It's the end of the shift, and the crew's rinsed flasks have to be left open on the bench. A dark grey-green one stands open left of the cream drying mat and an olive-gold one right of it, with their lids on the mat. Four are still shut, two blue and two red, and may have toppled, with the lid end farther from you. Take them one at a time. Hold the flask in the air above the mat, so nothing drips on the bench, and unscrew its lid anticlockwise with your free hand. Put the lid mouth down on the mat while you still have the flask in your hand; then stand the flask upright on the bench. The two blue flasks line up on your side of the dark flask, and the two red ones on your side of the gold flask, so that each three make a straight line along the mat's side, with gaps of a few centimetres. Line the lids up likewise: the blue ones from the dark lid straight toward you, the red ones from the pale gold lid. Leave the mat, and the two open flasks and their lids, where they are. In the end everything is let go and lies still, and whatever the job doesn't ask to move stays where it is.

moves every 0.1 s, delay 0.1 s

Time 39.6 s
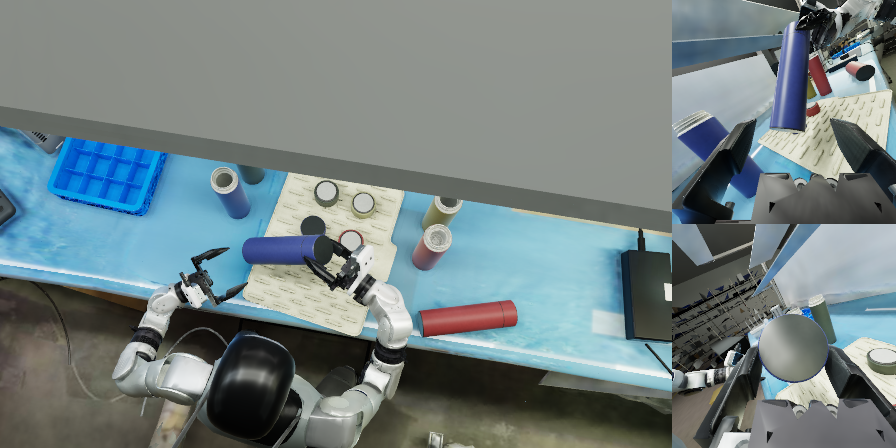C572 R492776322421496561556535575061e526797256 L453798318589493545542554427084e402791262

R495505500518524482490 L539501526508490518500
R496503500515523484490 L546496527510492514500
R497500500510517488490 L539494521508495508500
R497500501507512492490 L528498513504497506500
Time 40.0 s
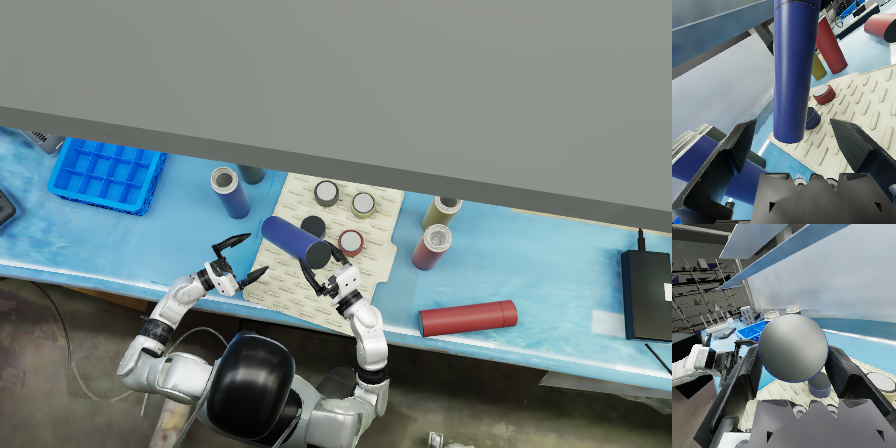C572 R492779322439498579579510561061e522802249 L467797327584503554538568437084e404793264

R498500501504506496490 L514500505501499503500
R499501500502503498490 L508499501
L503499500
L503497500
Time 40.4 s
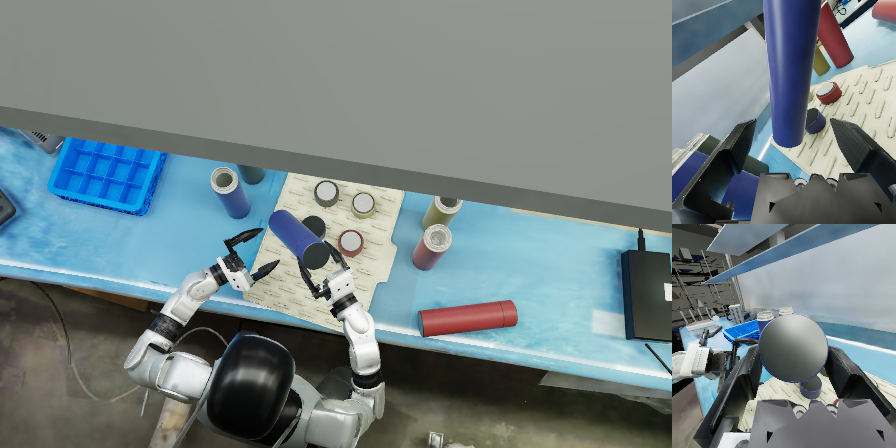C572 R492778322442497582581506558061e520803247 L470798329583506555536570438084e406794267

L503497500
L502498500
L502498499
L501498499
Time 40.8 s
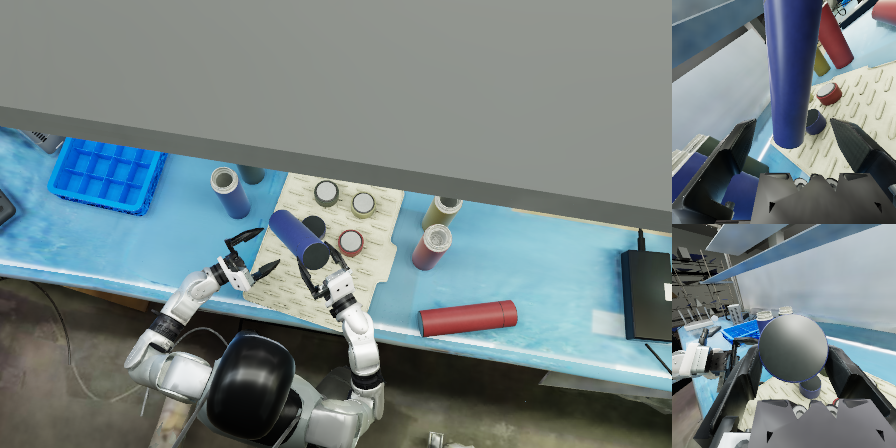C572 R492778322443498582582505557061e520803247 L470798329583505555536570438084e406794267

hold
hold
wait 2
L506500503
L511499506
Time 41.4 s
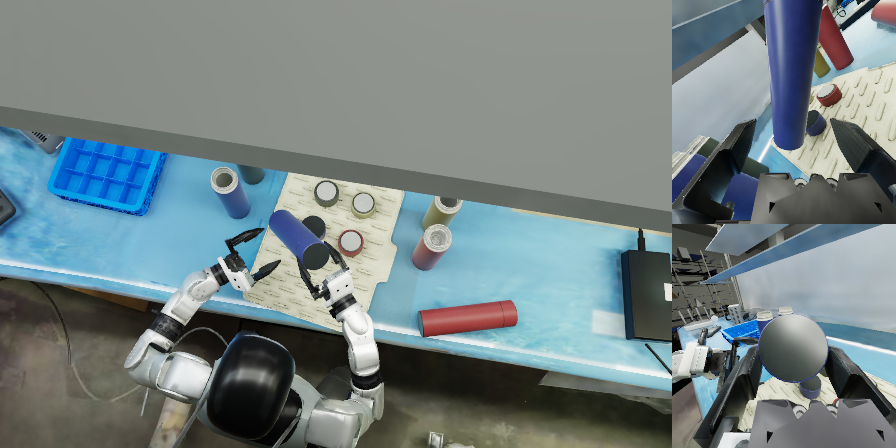C572 R491778322443497582582505557061e520803247 L471797329584504554536570438084e408795268

L523500513
L531503518
L531505519
L526508517
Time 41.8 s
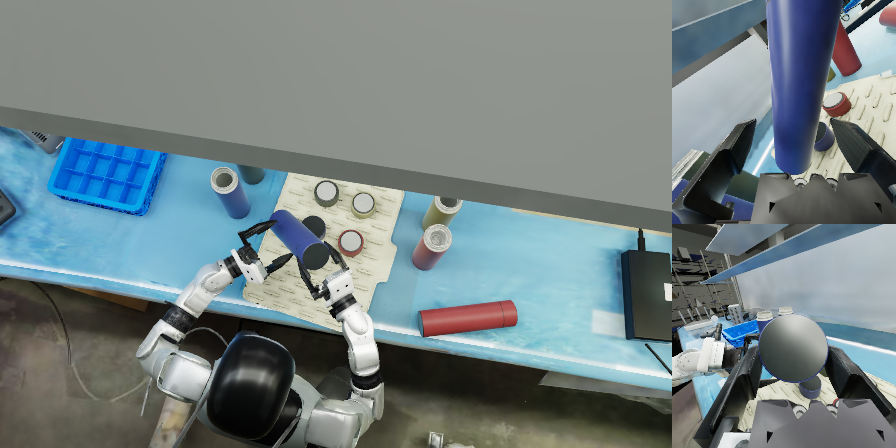C572 R491778322443497582582505557061e520803247 L481795334584502554538569439084e413797274

L518508513499499502494
L514506509499499502494
L507505505499500501460
L503503502500500501460
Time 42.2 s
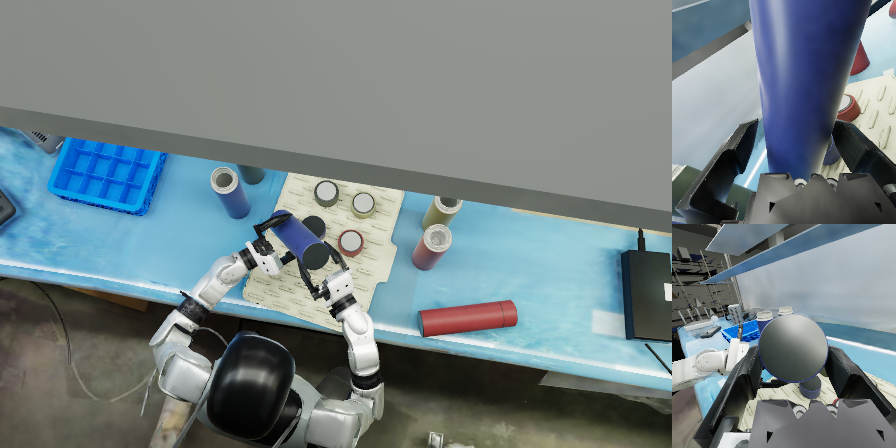C572 R491778322443497582582505557061e520803247 L486797338584504555537569438066e417798278

L501502501500500500460
L501501500500500501460
L501501500500500501460
L501500500500500501460
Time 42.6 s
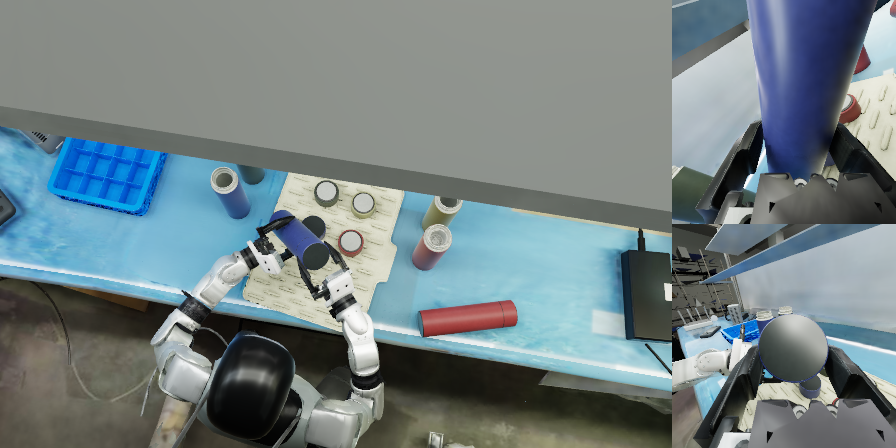C572 R492779322443498582582505557061e520803247 L486797338584504555537569438062e418798278

R500499500502497498490 L501501500499502502490
R500498499504494495490 L501501499499503503490
R499497498509487490490 L501503498496507505490
R498497496513482485490 L500505496494510508490
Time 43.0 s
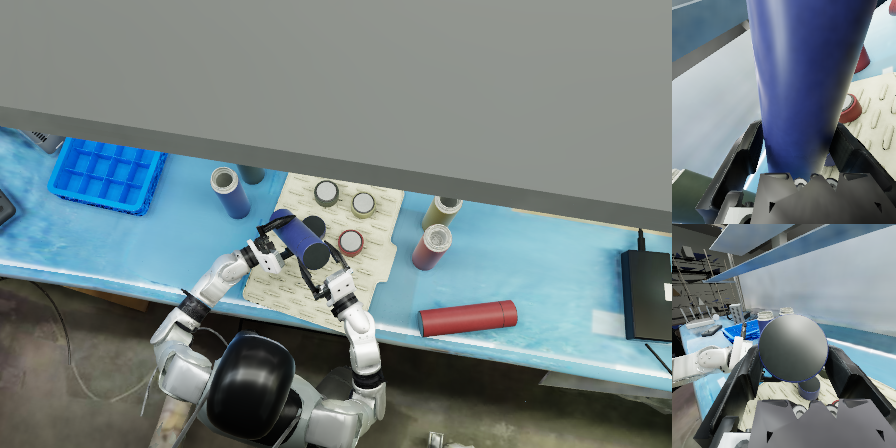C572 R492778322438497579579499562061e523801248 L486797338585506553534570437062e417796280

R498495496516477480490 L499506496492512510490
R499495495518475478490 L498506495491513511490
R500494495518474478490 L498507495491513511490
R501495495518475479490 L498509495491512511490
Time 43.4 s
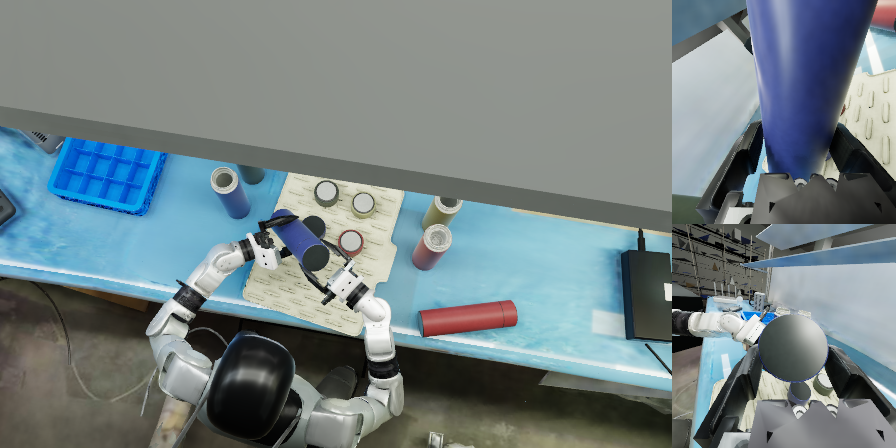C572 R492778321418503557554469578061e530796251 L486797336590520538515568428062e416793284

R502494495515478482490 L498509497491510510490
R503493495513481484490 L497509498492509509490
R504491494511484487490 L496509499492507508490
R504489494510486489490 L496508500493506507490
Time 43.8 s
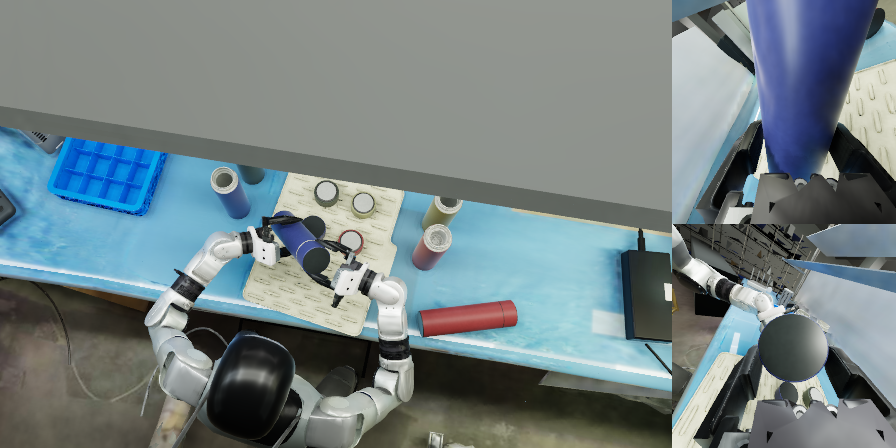C572 R492776319407514535523447582061e534790258 L485799336591533526500562422062e416790289

R507490495506490492490 L500501497496507504490
R510489496504494494490 L501497498498506502490
R510489495502496497490 L500497498499504501490
R511488496502498498490e512486499 L501495499499503500490
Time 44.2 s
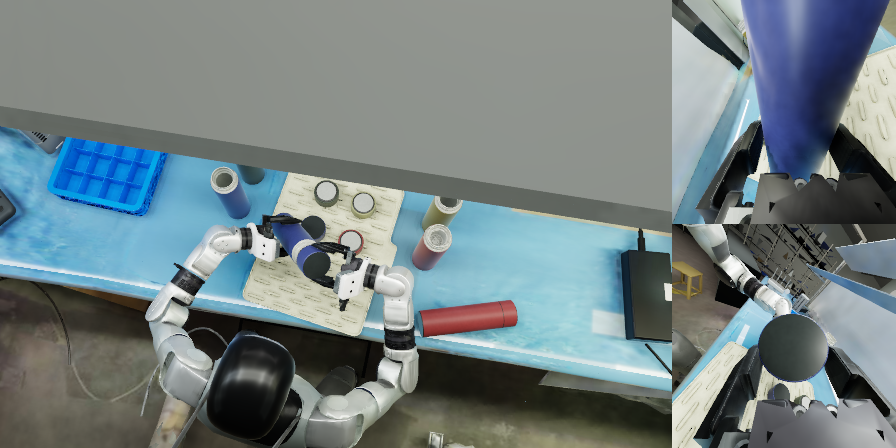C572 R492773316405521525507439579061e536786261 L485802334590540517490557419062e417788291

R509492499e510488498 L500492502
R506496501 L500491503
R503498503498501502490 L500492503
R505498504498502502490 L501491503501499497490
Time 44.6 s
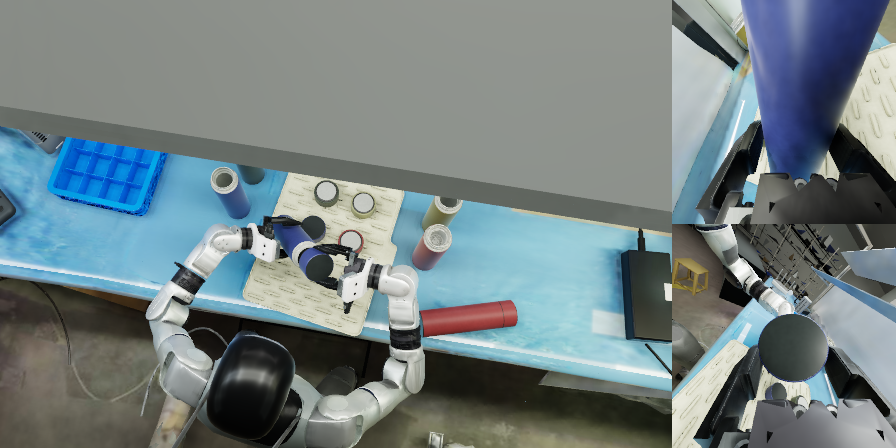C572 R493771315405522523504437578061e538784261 L485801334590541515488556418062e417788291

R505498504498502502490 L501493503
R505497503498502501490 L500494503
R504497503 L500496502
R503498502 L500498501
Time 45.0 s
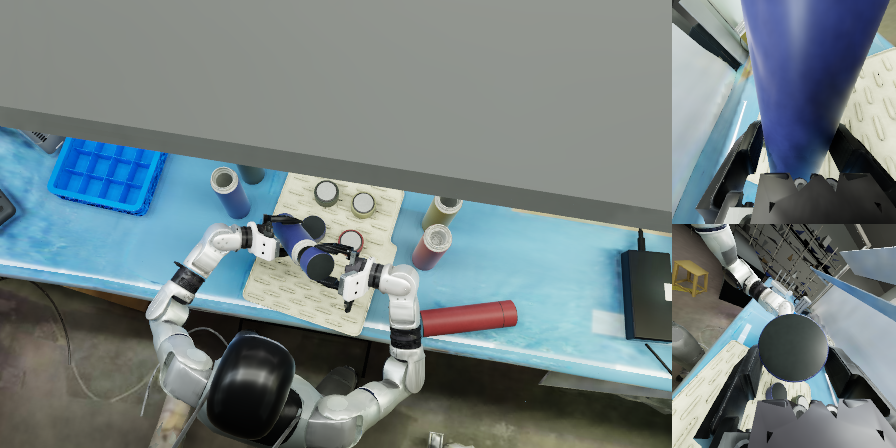C572 R494771316405522523505439579061e538784261 L485800334591539516490557419062e417787291

R502499501
hold
hold
hold
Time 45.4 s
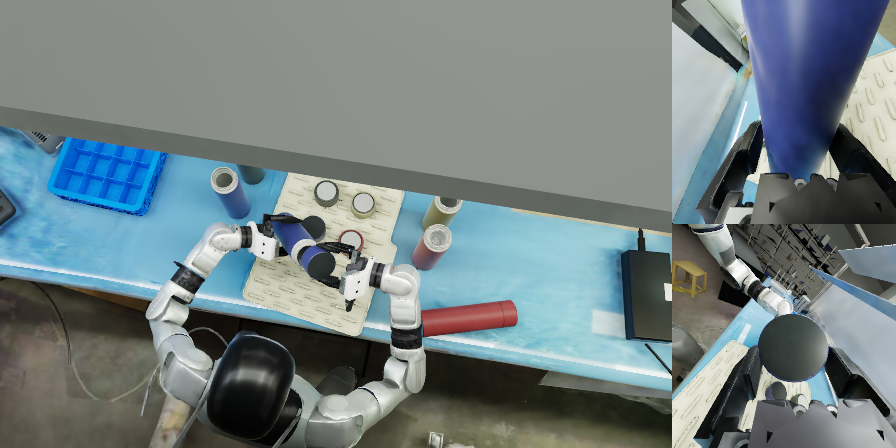C572 R495771316405522524506439579061e538784260 L485800335591539516490557419062e417787291

hold
R503506496499499500490 L494499502499499498490
R505512492497498501490 L489498503497498496490
R504529492490498498490 L480497507493496489490
R500541495483498495490 L474498509489494484490
R490559505475501488490e501497502 L473496510488493479490
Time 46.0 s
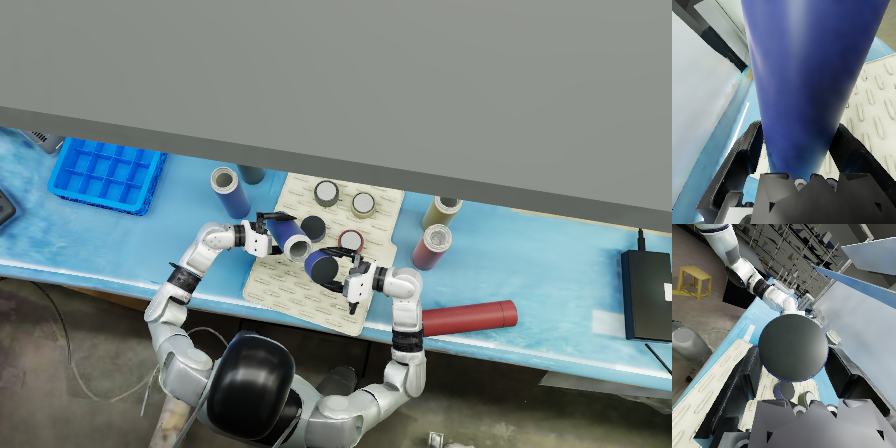C572 R496778314405525520504447585061e538784260 L480799337594530518500553415062e416788290

R482571514468504483490e496495513 L476493508488493477490
R476578521466507480490 L482494505491495482490
R473580523466509479490 L487496503494496488490
R476577522471510479490 L493499501497499494490
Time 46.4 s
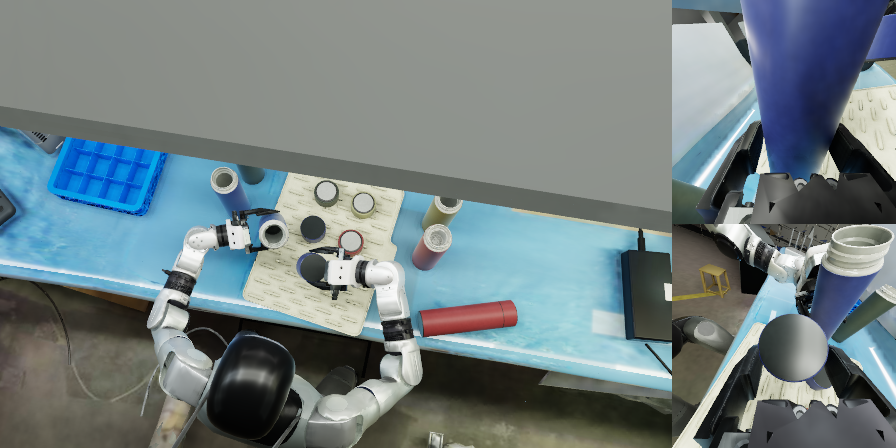C572 R488801320413549512502480598061e534784266 L473796340597511523517541411062e417791288

R480574520475509480490 L497502499
R489562513484507485490 L499503498
R496551507490504490490 L501501498
R502535502497501494490 L502501498
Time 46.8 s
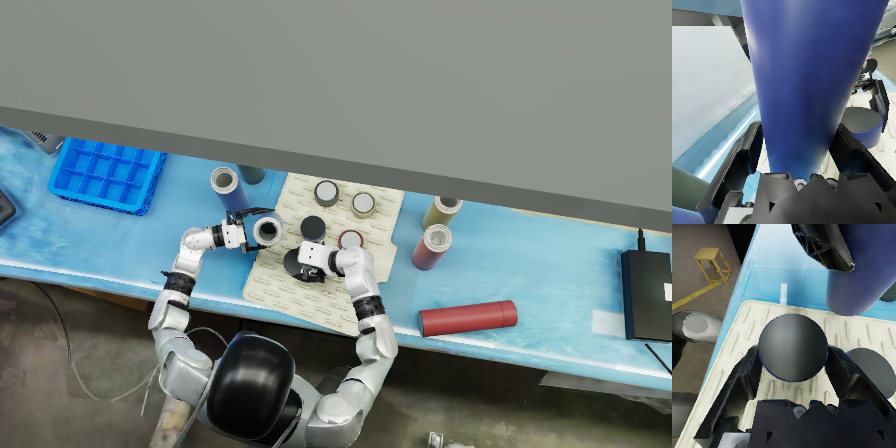C572 R482822325424565506510502599061e524784274 L472796340597509524519540410062e417791288

R500524500499499497490 L502501497
R500512499 L495500496498500499490
R498505499 L489500494497499498490
R498501499 L470501491492495495490
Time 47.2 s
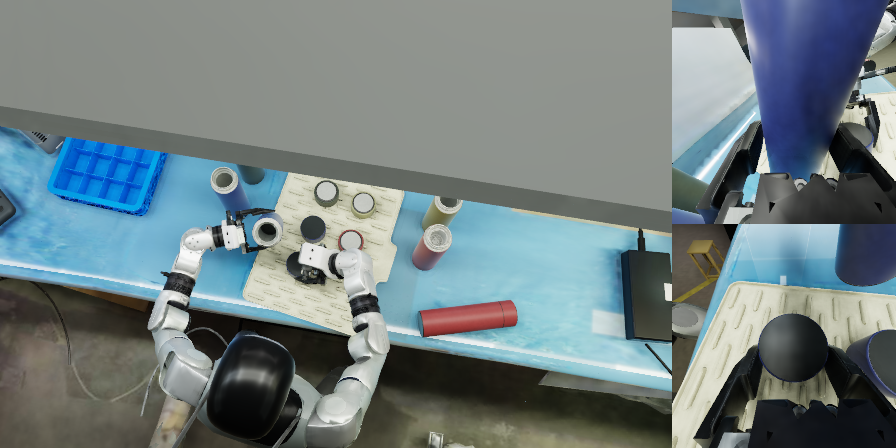C572 R483827325425566506511503599061e521785275 L471796339597508524519538409062e415791285

R498501499 L455500489488492492490
R497501499501498498515 L441503496482486491490
R497501499501498498515 L435505504479483490490
R499493498501498499514 L442511514479481492490
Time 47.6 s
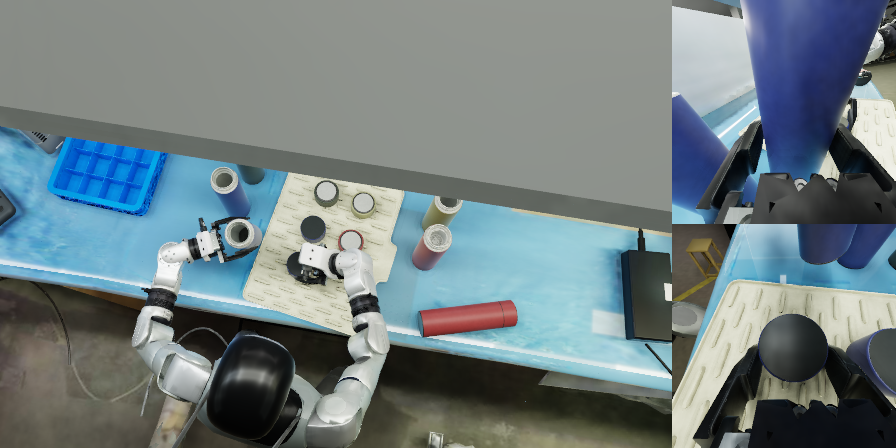C572 R482828325425566506510503599073e521785275 L453798337593505536534518408062e409791279

R503487498 L451516519480482495490
R508477498 L469523515486488498490
R509470497500501501500 L481528509491493500490
R519465492501507505509 L492525503496497501490
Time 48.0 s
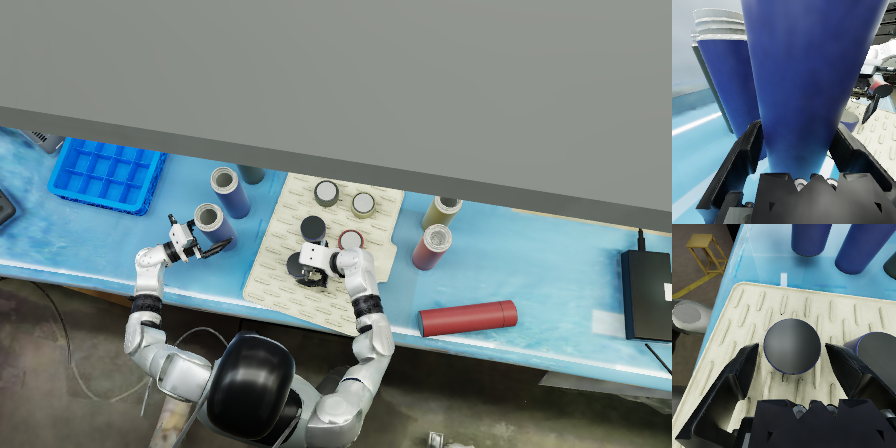C572 R485822325427568506510502599075e526784272 L441803343586507550550500413062e407791277

R526464486502513508509 L495523499498499503490
R540463479503522512505 L497516497498500503490
R547458477505527514500 L498511497
R556457478506532516500 L499507496
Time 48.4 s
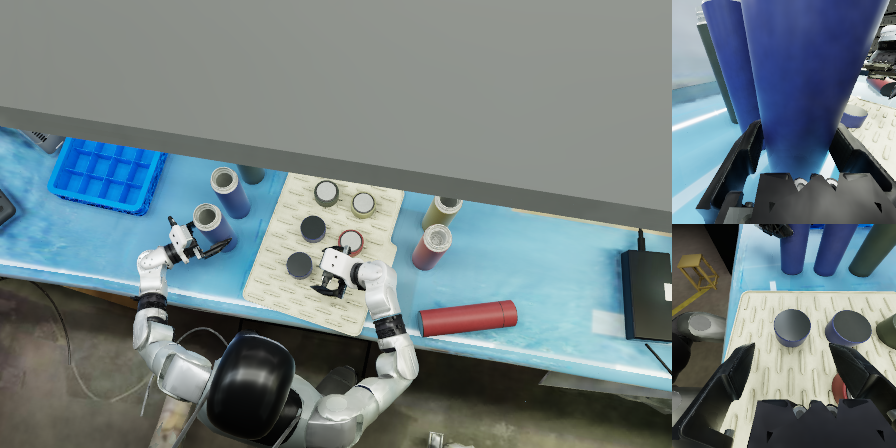C572 R500812317424560524533503594083e537784259 L440807344586508551551499414062e409792279

R559456481507533516500 L499506497
R563460485507535516500 L500505497
R567462488507536515500 L500505497
R571466491507537514500 L500504497
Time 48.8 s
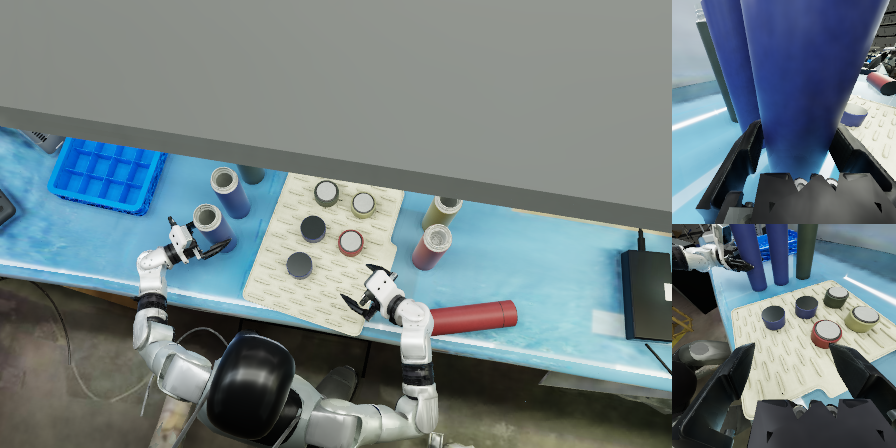C572 R520802310431545557567509573083e544785239 L440807343586508551551499414062e409792279

R574468493505537513500 L499503498
R575473495503538512500 L499502499
R577478495501538512500 L499502499
R577485496498539512500 L499502499
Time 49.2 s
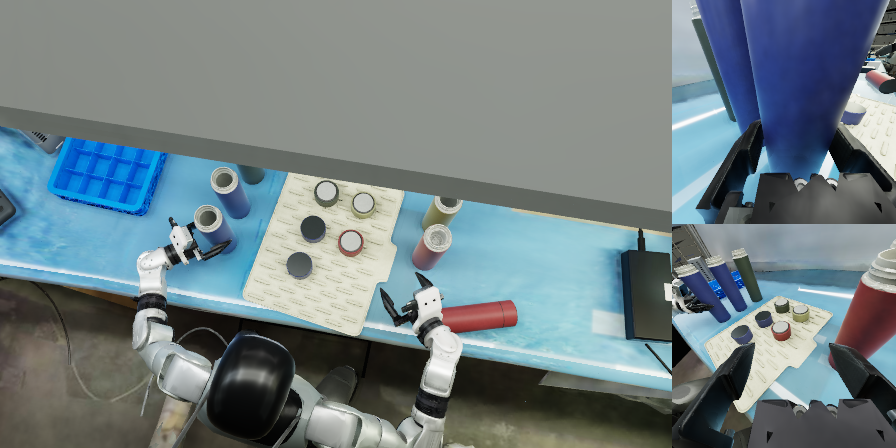C572 R544793308458534584591518538083e544784231 L440808343586509550551500414062e409792279

R576490497496539513500 L499502500
R573495499493538513500
R570499500491538513500 L500502500
R565506501487537513500
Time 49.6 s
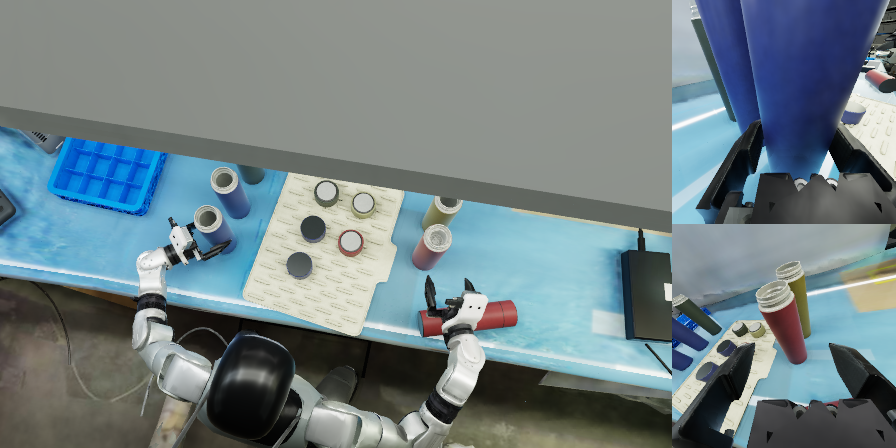C572 R568789310494535594594532494083e545782236 L440808343586509550550500414062e409792279

R561510502485536512500
R551517501480534512500
R544523499476533512500
R530529494472531512500
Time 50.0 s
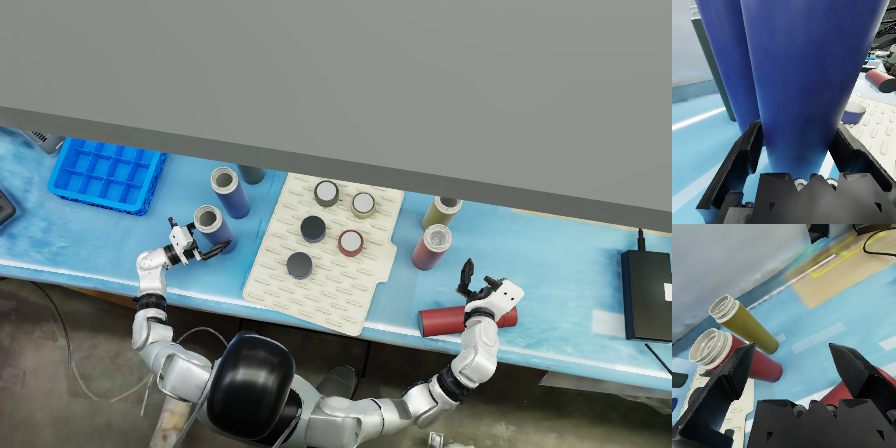C572 R585789315524550583579540453083e546776250 L440808343586509550550500414062e409792279

R521532490470529512500
R507532484468526512500
R500530479467526512500
R488530474468523512500
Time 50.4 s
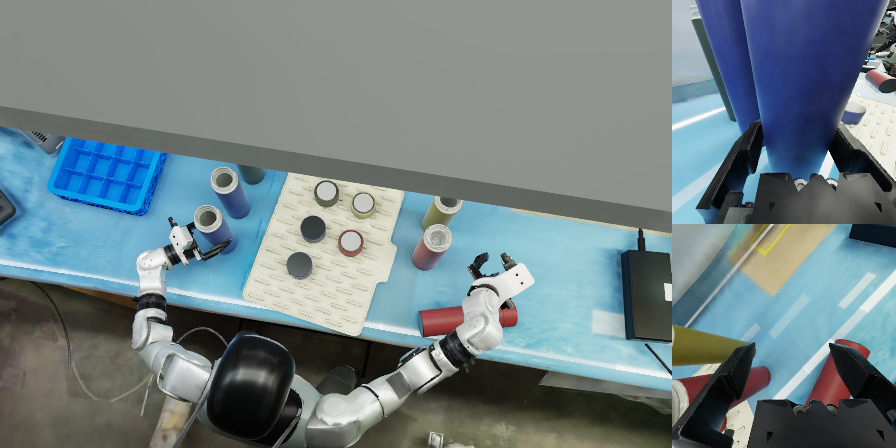C572 R588795314537577552553528420083e544767264 L440808343586509550550500414062e409792279

R483526470469521510500
R476523465471520509500
R471519462473520509500
R472518464479517508500
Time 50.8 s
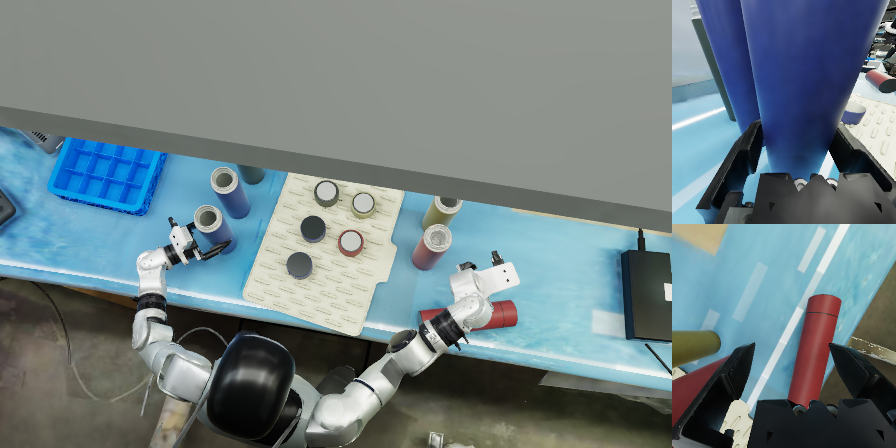C572 R579804304534593512530501405083e538766271 L440808343586509550550500414062e409792279

R479516463482515506500
R492517468486511502500
R503517475491507500500
R507509487496503498500
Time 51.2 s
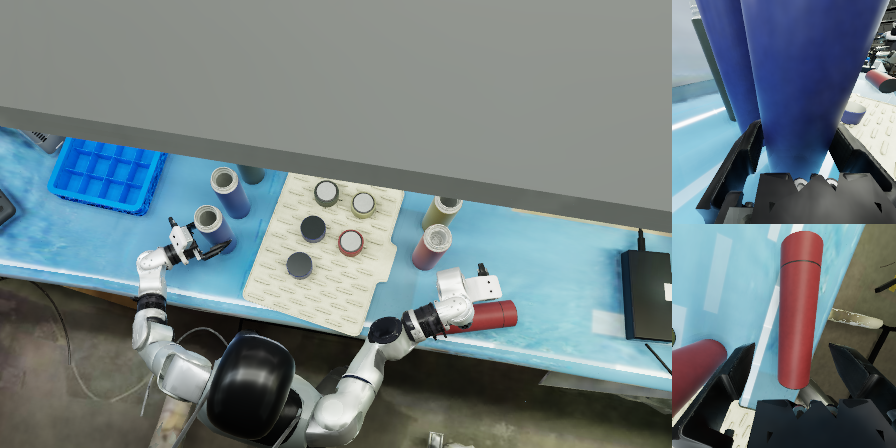C572 R573810296527596494517489402083e531771276 L440808343586509550550500414062e409792279

R505502495498500498500
R505498497498500497500
R505498497498500497500
R505498496497500497500
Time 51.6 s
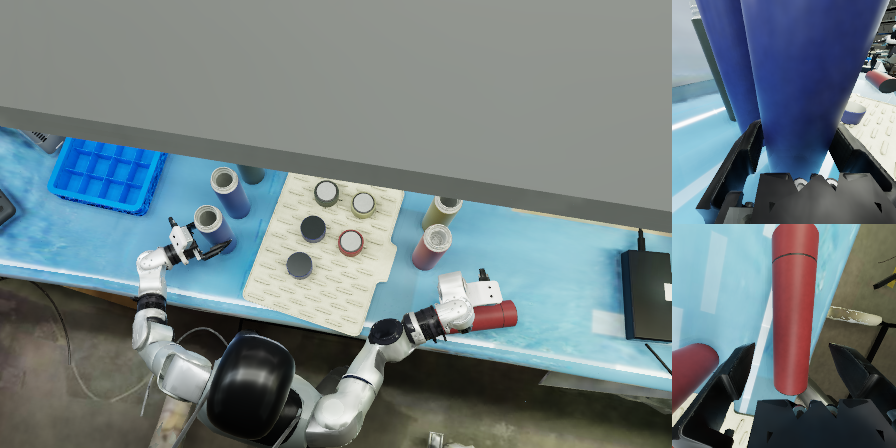C572 R573811296526596495517490402083e532772276 L440808343586509550550500414062e409792279

R504498496497499497500
R503498497498499498500
R502498498
R501499499
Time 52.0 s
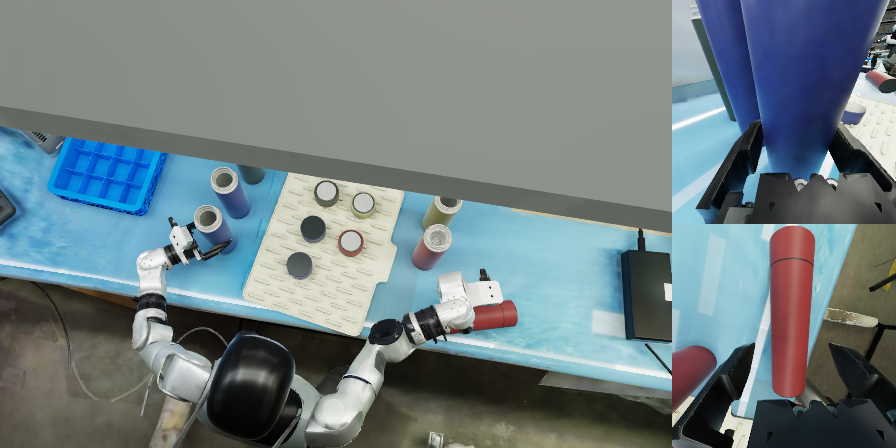C572 R574811295528596493517488402083e532772276 L440808343586509550550500414062e409792279

hold
hold
hold
hold
R501506499 L500501499500500500524
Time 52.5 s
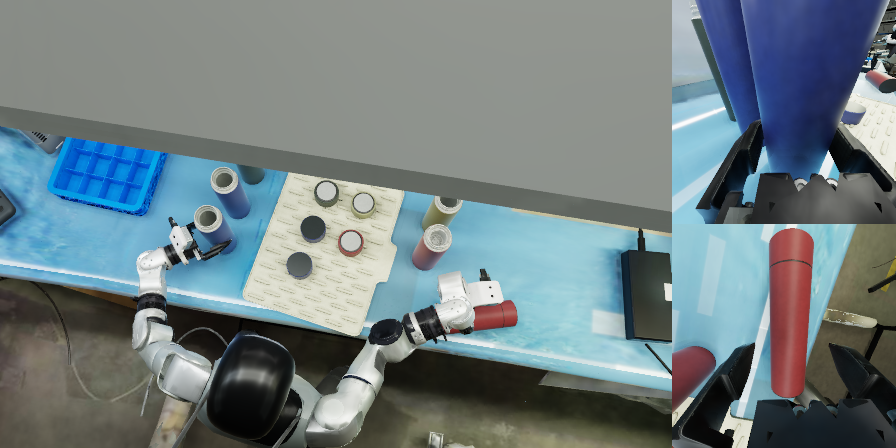C572 R574811295529595493517487402083e532773275 L440808343586509550550500414062e409792279

R502511499500501500500 L500501499500500500524
R506522499 L500500499500500500520
R509530499 L500496501
R510531498 L500496501
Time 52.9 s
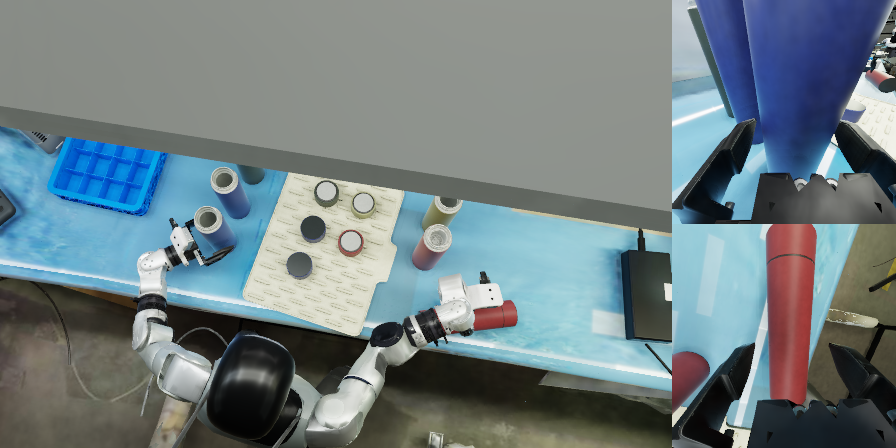C572 R576817293529595492516487402083e533774273 L440809342586511550551498414084e409792279

R508528500 L499497501
R506520500500501500494 L499497501
R504516500500501500494 L499497501
R502509500500501500460 L499498501
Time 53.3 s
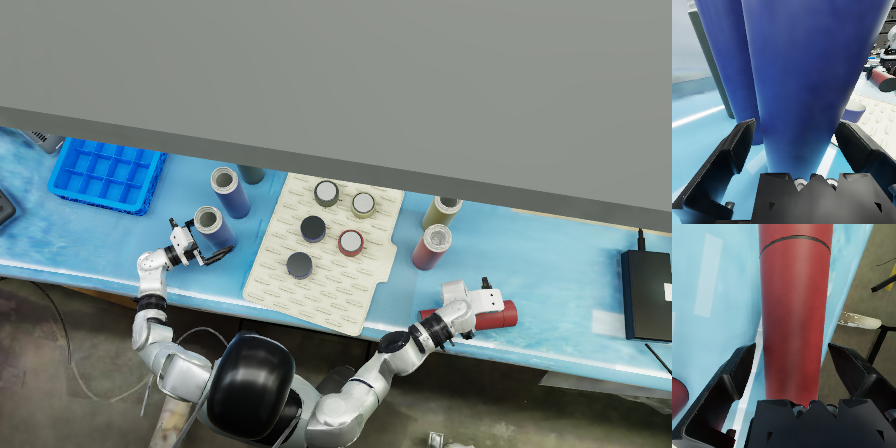C572 R578825292529595491516486402079e537774270 L440809343586510550551499414084e409792279

R501504502501500500460 L500498501
R500500502501500500460
R500500502501500500460
R500500502501501500460
